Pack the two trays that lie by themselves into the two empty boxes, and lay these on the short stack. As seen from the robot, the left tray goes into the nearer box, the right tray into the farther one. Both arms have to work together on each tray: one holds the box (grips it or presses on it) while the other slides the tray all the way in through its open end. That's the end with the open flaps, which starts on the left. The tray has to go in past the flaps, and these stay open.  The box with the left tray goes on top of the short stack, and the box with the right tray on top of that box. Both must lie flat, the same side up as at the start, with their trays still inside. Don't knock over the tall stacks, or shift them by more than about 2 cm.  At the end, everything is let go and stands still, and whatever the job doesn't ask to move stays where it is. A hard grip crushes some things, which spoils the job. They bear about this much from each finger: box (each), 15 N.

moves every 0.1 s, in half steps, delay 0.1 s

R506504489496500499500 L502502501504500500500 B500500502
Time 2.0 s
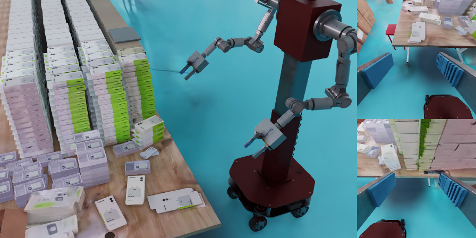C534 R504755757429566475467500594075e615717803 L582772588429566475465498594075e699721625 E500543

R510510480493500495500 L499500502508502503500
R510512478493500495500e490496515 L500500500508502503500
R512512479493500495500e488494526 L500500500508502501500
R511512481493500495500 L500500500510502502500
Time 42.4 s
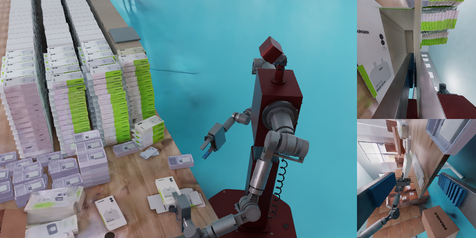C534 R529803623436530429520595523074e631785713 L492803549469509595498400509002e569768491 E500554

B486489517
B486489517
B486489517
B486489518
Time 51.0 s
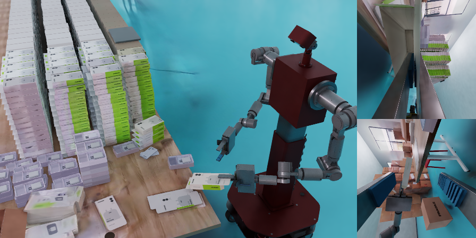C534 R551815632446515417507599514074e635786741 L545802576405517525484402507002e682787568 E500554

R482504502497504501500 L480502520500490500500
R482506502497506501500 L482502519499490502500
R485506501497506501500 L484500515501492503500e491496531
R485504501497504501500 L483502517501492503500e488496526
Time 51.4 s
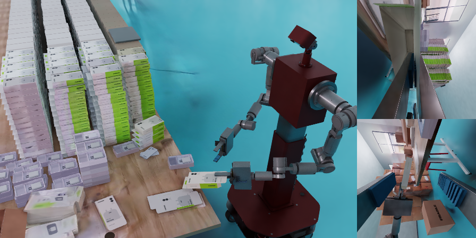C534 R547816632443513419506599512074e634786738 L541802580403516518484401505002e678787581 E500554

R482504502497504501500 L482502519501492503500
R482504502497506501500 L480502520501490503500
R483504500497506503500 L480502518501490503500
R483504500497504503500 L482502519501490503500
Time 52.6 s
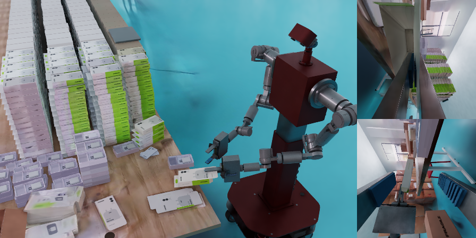C534 R536820634433507426503600506074e627783730 L530806591401511499489401502002e668780596 E500554

R482506502497506501500 L481504516500492504500
R482504502497506503500 L481502516500490504500
R483502500497506503500 L481502516500490504500
R485504501 L483502517500492504500
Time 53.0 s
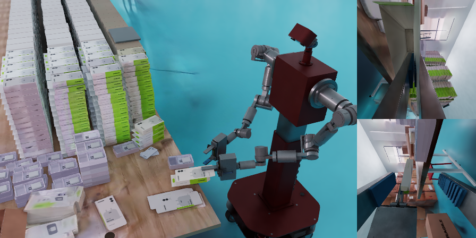C534 R533822634431504428502600504074e623782727 L525807595401507491493400501002e662779594 E500554

R487502501499504502500e480496497 L484500513499494504500
R489502500 L488500510499494502500
R489502500498502499500 L488500508500494504500
R489502502 L490500509500496504500
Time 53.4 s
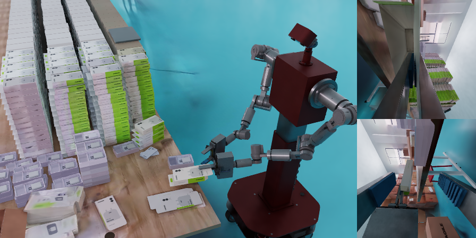C534 R530823634429503430501600503074e620781726 L522808598401505486495400500002e653776591 E500554

R491500501497502501500 L490500509499496504500
R494500500 L490502509499496504500e429456484
R494500500499502502500 L489496507499496504500
R494500500 L490494505499496504500
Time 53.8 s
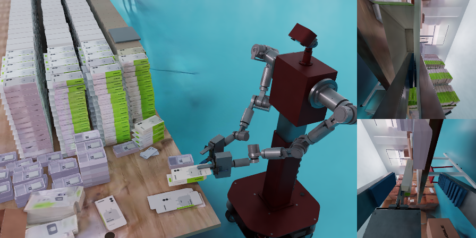C534 R528823634428502431500600502074e618781724 L520809600402502483498400500002e642770588 E500554

R493506502498502499500 L493504506
R495510502 L494506504499498502500
R494502500500502500500e501526513 L494502504499496504500e487514500
R495506502e503532516 L495506507e494524500
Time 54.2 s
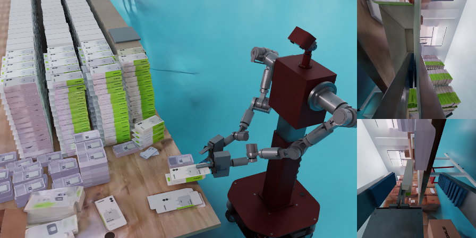C534 R527822634427501432500600501074e619786725 L519809601402500480500400501002e639772588 E500554

R497510503500502500500e505528510 L494504504499498502500
R497506501 L496504505
R496506500 L496506505501498503500
R496502500497502501500e509530505 L494502504e492522499
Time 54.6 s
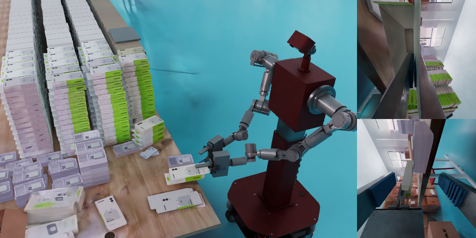C534 R526823634426500433500600501074e620792728 L518809602402499479501400501002e638776588 E500554

R496508500e507532505 L495508502499498502500e498528499
R496504500 L497504503499496502500
R497504501 L496506505
R496506500 L494506504501498503500
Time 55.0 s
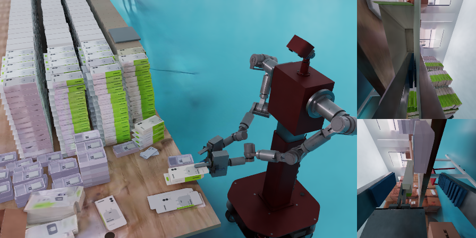C534 R525823634426499433499600500074e622797729 L517810603403497477502400501002e637780587 E500554

R497502501500502500500e507526503 L495500502e496520499
R497504501e501514503 L499504502
hold
hold
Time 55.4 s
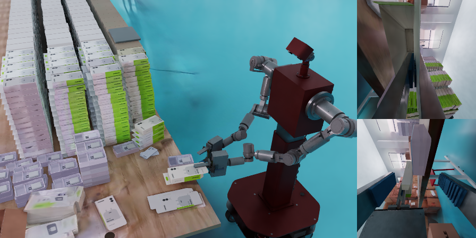C534 R524824635425500434500600500074e623800729 L516810603403496476504400501002e635782587 E500554

hold
hold
Le504508500
R490504498500500500486 L497512501
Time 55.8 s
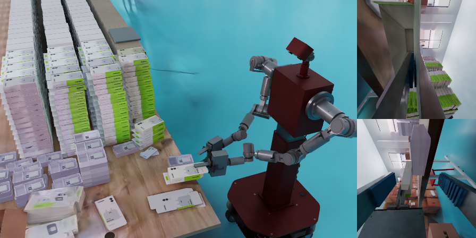C534 R524824635425500434500600500074e622800729 L516810603403496476504400501002e634782587 E500554

R478504496500500500486 L497524503500502500500
R472506496500500500495 L497530503500504500500
R475504497 L497522501e506522500
R476504495500500500486 L499522502e513534500
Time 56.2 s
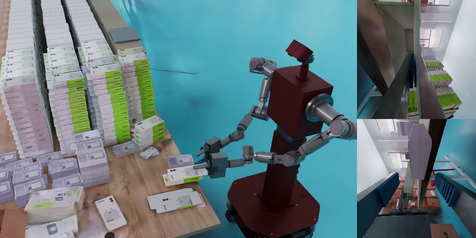C534 R521824634425500434500600500062e621803728 L516813604403496477504400500002e634783587 E500554

R474502495500498500487e477520498 L500524500
R472502494500500500495e467508503 L500526500
R474502495500500500492 L498518499e504524500
R476504495498500499493e478506496 L498516499e508518501
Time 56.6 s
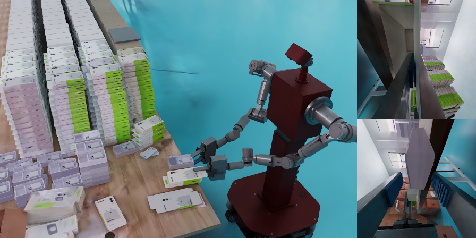C534 R515825633425500434499600501047e617807727 L516818604403496478504400501002e633788587 E500554

R488502498500500500489 L501516498
R497500501500500500490 L500510500
R500502500500500500484 L500504500498500499510e506510500
R500502500500500500487 L500504500500500500510e506504500
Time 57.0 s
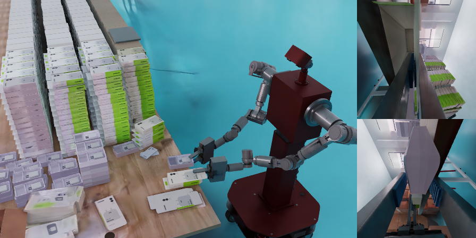C534 R512824632425500433499600500032e615809726 L516820604403496478504400501006e633790587 E500554

R500500500500500500494 Le502494507
R500500500500500500495e495494502
R500500500500500500495
R500500500500500500505
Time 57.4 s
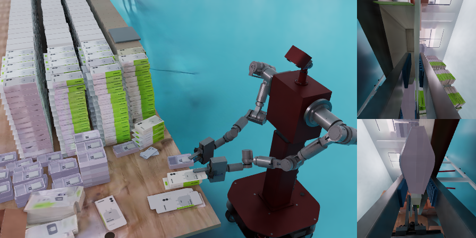C534 R512825633425500434500600500028e615809726 L516820604403496478503400501012e634791587 E500554

L500502500500500500508
L500504500500500500508
L512504502
L524502505
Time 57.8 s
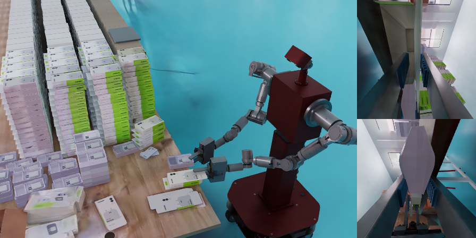C534 R512825632425500433500600500028e615809726 L516820604402496478504400501019e634792587 E500554

L528504506e541532494
Re492494505 L528504506e547534500
Re489494507 L528504504
L516506502
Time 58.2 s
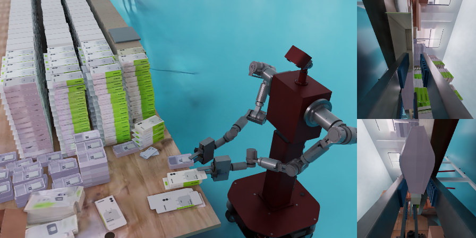C534 R512825633425500434500600500028e614809727 L521820605403496478504400501019e640797585 E500554

R498500499 L516504504500500500506e532514512
R500498500 L523502507500500500506e544522514
R500496500 L530506507
R500496500 L528506506
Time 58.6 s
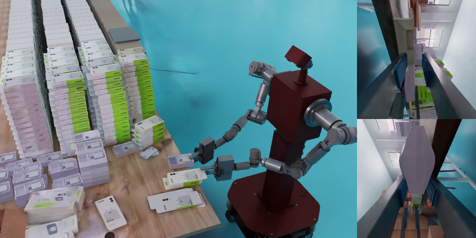C534 R512824632425500433499600500027e614809727 L526820606403496478504400501025e648802585 E500554

R500496500 L528506506
R501496498 L528504506e539512510
R513498500 L522496499500500500525e540512508
R525500503 L516488491500500500525
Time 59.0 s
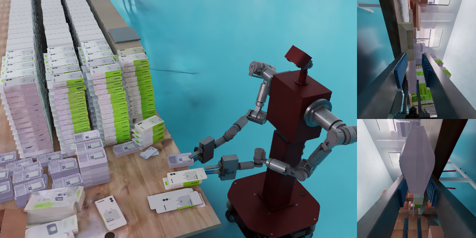C534 R513823632425500433499600500027e616809726 L532820607403496478504400501034e654806585 E500554

R526502503 L512484492500502500506
R526502503e517498513 L512484490
R528502504499498502500e515498516 L514484490e528506500
R522504504 L511486493e525502507
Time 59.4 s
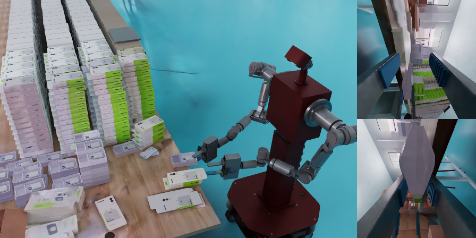C534 R517823634425500434499600500027e620810727 L534816605402495478504400501050e658808583 E500554

R521504501 L503488491501500498514
R520500503 L499478487501500498514
R520500503 L499478487
R521500501 L499478487
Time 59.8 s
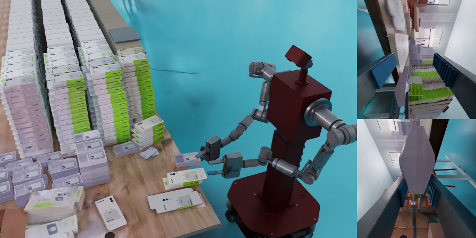C534 R522823635426499433499600500027e624810730 L535812603402496478503400501064e662809582 E500554

R523500502 L499478487
R523500502 L499478487
R521500501499498502500 L499478487
R515500501 L499486491
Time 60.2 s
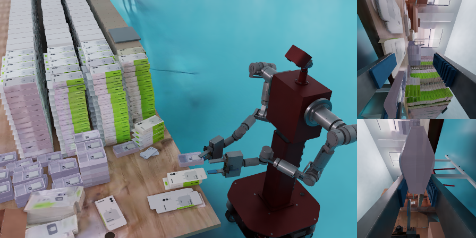C534 R527824635426499433498600500027e628810731 L535807600402497478503400501064e663809580 E500554

R518500503e520500499 L495488492
R525500503e528498500 L489482489
R529500502 L489480489
R529500502 L489480489
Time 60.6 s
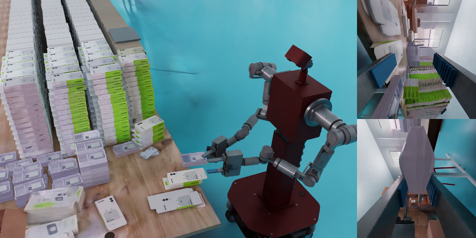C534 R532824636426498432498600499027e631810732 L534803597402497478503400501064e662809578 E500554

R528502504 L490480488
R523500502 L491484490
R523500502499498502500 L495492496
R526500503
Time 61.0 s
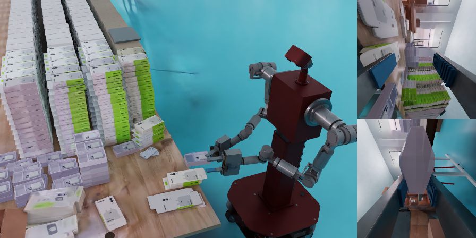C534 R536824637426498433498600499027e636810733 L532800595402497478503400501064e661808577 E500554

R528502504
R526500503
R525500503
R523500502
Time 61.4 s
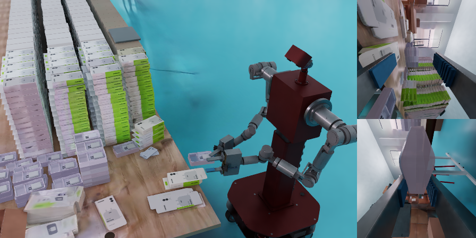C534 R542824638427497432497600499027e639810736 L532799595402497478503400501064e660808577 E500554

R515500501
R512504496499498504500
R513508494
R511508493500500504500
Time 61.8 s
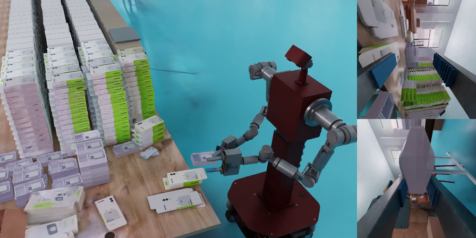C534 R546825638427496432496600498027e640809738 L532799595402497478503400501064e660808577 E500554

R511506493
R510508495499500502500
R508506496
R508504496501500503500
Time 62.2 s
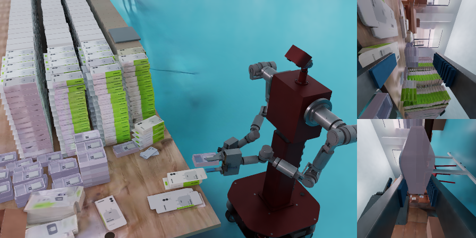C534 R548826637427494432494600498027e638810738 L532799595402497478503400501064e660808577 E500554

R508504496
R507506498499500502500
R505504498e483504506
R505504498501500503500
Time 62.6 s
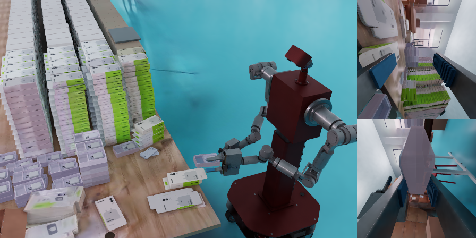C534 R549827636427492432492600498027e637810738 L532799595402497478503400501064e660808577 E500554

R505506498
R505506498499500502500
R505504498
R504504500
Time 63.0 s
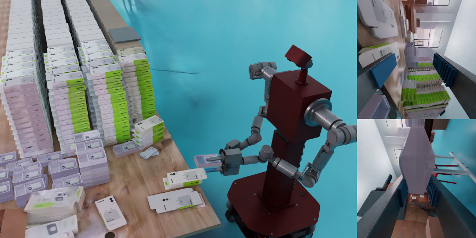C534 R550828635428491432490599497027e635810739 L532799595402497478503400501064e660808577 E500554

R504506500499500502500
R505506498
R505504498
R504504500502502501500
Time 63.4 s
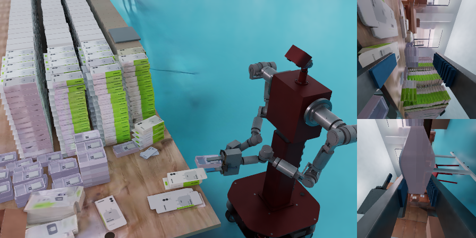C534 R551829635428490431489599496027e635810739 L532799595402497478503400501064e660808577 E500554

R502504501e487502506
Re486502508
hold
hold
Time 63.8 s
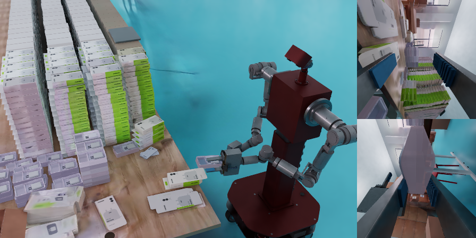C534 R552829634428489432488599497027e633810739 L532799595402497478503400501064e660808577 E500554

hold
L496498505499502502500e497498501
L486490514498506506500e491494497
L474482524495514507500e479490488
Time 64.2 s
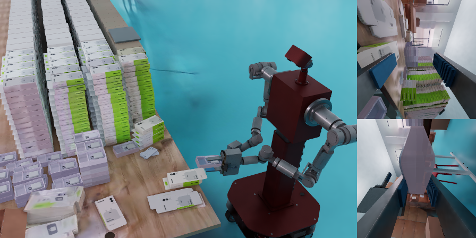C534 R552829634428490432489599497027e633810739 L531799596402495480505400501064e660808576 E500554

L463474535495522509500e471486481
L453472545494526511500e462480475
L451474552492532510500e455474471
L450478554489536507500e452470467
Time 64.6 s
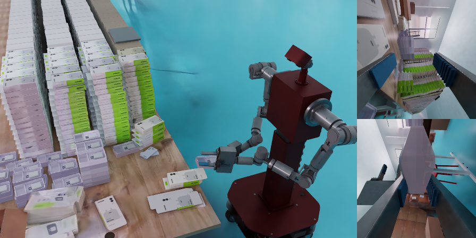C534 R552829635427490432489599497027e633810739 L522794605401488498512401503064e653805572 E500554

L449488551489538502500e449464466
L450498548489538496500e446458463
L456506537488538491500e446452461
L462516522488536487500e448448461
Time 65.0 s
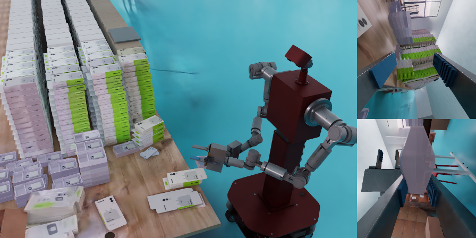C534 R552829635427490432489599497027e633810739 L512793616404490527512401507064e642797564 E500554

L466524506486532480500e452444463
L472528490488528476500e455442466
L477526475493522474500e461444468
L482528463489518472500e464442470
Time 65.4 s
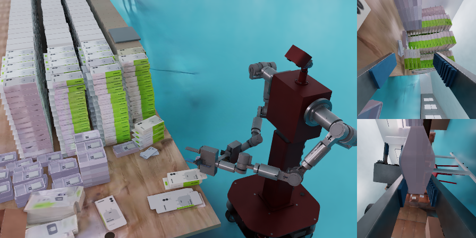C534 R552829635427490432489599497027e633810739 L505800616413508549498401513064e632785557 E500554

L489524455490514471500e469444474
L495518451491508473500e477450475
L497514450491504478500e481454478
L502510456495502479500e485462484
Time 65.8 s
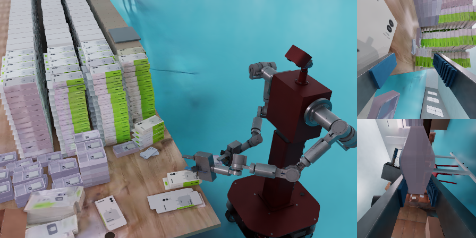C534 R552829635427490432489599497027e633810739 L503806607422529555479404520064e626774551 E500554

L501504468497502484500e491472490
L501500481498502493500e493482495
L500498494e499494497
hold
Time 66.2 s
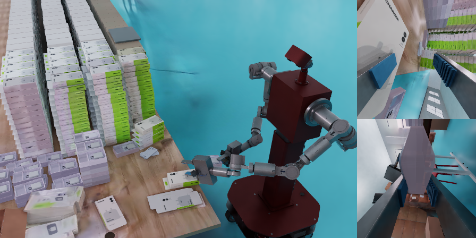C534 R552829635427490432489599497027e633810739 L503807600426538555470407523064e624769549 E500554

hold
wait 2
R502500488 L500502500
R507502477499500502500 L500506500
R508502473 L500508500
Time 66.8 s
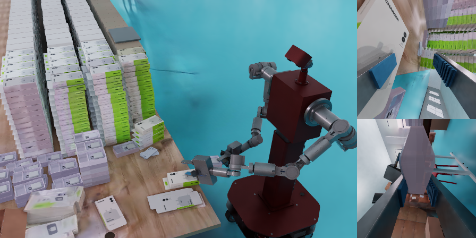C534 R552830633427490432488599497027e633810738 L503808600426538555470407523064e624769549 E500554

R508500473499498502500 L500508500
R508500473 L500506500
R505500474 L500506500
R506498472e482496478 L500506500
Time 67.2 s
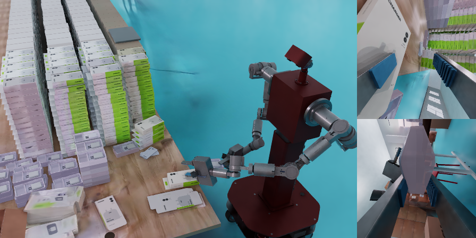C534 R554830627428489431487599497027e631810732 L503809600426538555470407523064e624770550 E500554

R506498472e481496478 L499504502
R505498474 L499504502
R505498474 L500504500
R507498477 L501504498
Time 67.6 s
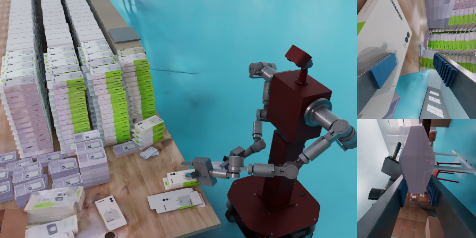C534 R555830622428489431487599497027e629809728 L503810600426538555470407523064e623770551 E500554

R506498479
R503498480 L500502500
R502498484e483494483
R504498484e482494485 L500502500
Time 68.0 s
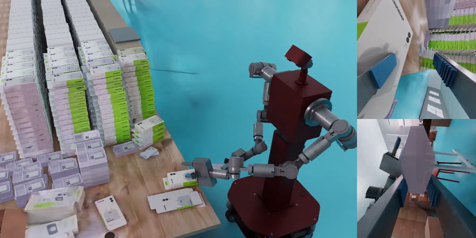C534 R556830617428489431487599497027e628808723 L503811600426538555470407523064e623770551 E500554

R504500484
R502498488 L500502500
R502498488
R502498488
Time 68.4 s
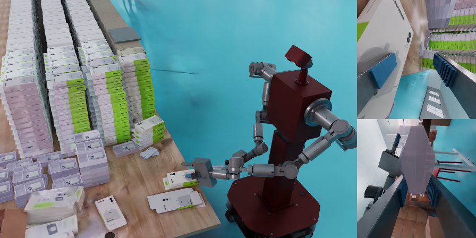C534 R557830614428489431487599497027e626807720 L503811600426538555470407523064e623770552 E500554

R503498491 L502502501
R503498493e482496491
R500498494e479496492
R498500493 L500502500
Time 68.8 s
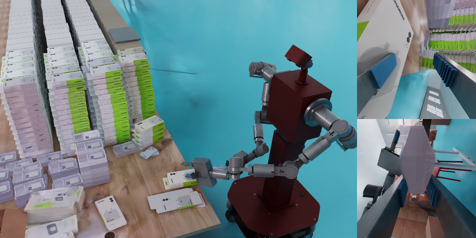C534 R558830612428489431488599497027e625806718 L503811600426537555470407523064e623770552 E500554

R501498492
R502498494
R502498494
R501496492 L500502500
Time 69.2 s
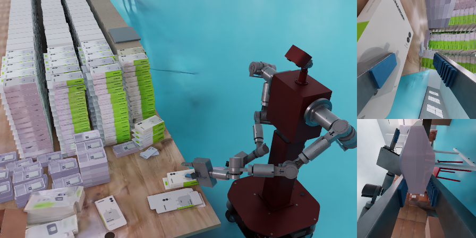C534 R558830611428489431487599497027e624805717 L503811600426537555470407522064e623770552 E500554

R501496492e485494490
R500498494e482494491
R500498494 L500502500
R500498494
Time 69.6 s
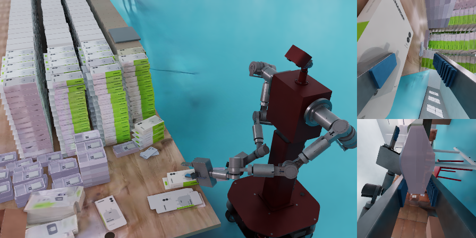C534 R558830609428489431488599497027e622805715 L503811600425537555471407522064e623770552 E500554

R501498496
hold
Re493496495
Re491496495
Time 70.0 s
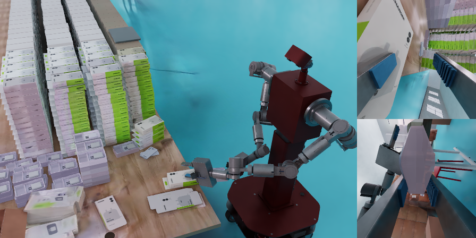C534 R558830608428489431487599497027e622804714 L503811600425537555471407522064e623770553 E500554

hold
hold
hold
hold
R489496496499498502500 L500502500
